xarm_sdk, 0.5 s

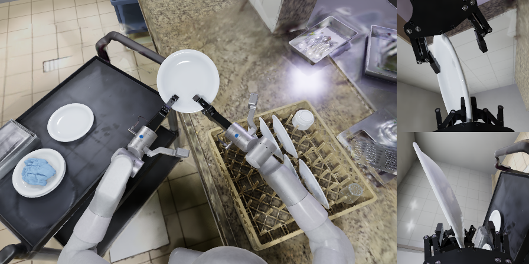R 575 161 350, 52 85 5, 25 -10 -96, 70. L 571 243 358, 92 -37 16, 26 26 -93, 7. Camera 92 61 1041, 48 10 -87, 21 -98 0
right.set_servo_cartesian([575.5, 160.7, 349.7, -87.1, -15.7, -32.1])
right.set_gripper_position(844)
left.set_servo_cartesian([571.0, 243.5, 357.8, -80.5, 19.8, -108.4])
left.set_gripper_position(90)

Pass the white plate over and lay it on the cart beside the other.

right.set_servo_cartesian([575.0, 161.3, 350.1, -87.0, -15.6, -32.0])
right.set_gripper_position(850)
left.set_servo_cartesian([590.6, 279.5, 363.3, -81.2, 19.5, -108.2])
left.set_gripper_position(0)
